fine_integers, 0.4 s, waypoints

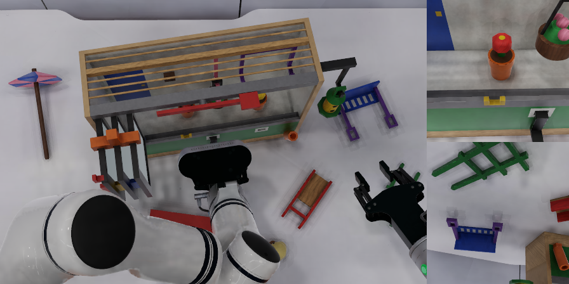R 321 -242 142, 82 28 -50, -38 92 -11, 34. L 365 -3 51, 57 8 -82, 14 -99 0, 33. Camera 156 4 868, 30 0 -96, -1 -100 0
32149,-24243,14216,-4777,20453,1227,3393,36493,-275,5050,-29490,-2146,-9384,3255

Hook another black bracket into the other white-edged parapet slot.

32161,-24236,14224,-4774,20452,1221,3462,34667,-124,6982,-29681,-1696,-9146,3280
